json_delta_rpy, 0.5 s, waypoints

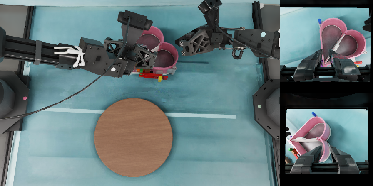R 207 -118 92, 34 64 -69, 62 -71 -34, 23. L 164 29 107, 61 -20 -77, -29 -96 2, 16. Camera -184 37 815, 27 -3 -96, 2 -100 4

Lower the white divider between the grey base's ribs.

{"right": {"position": {"x": 1.7, "y": 20.1, "z": 3.2}, "rotation": {"roll": -5.1, "pitch": 11.4, "yaw": -20.0}, "grip": 0.33}, "left": {"position": {"x": -2.9, "y": 10.7, "z": -31.1}, "rotation": {"roll": -0.5, "pitch": -5.3, "yaw": 5.9}}}
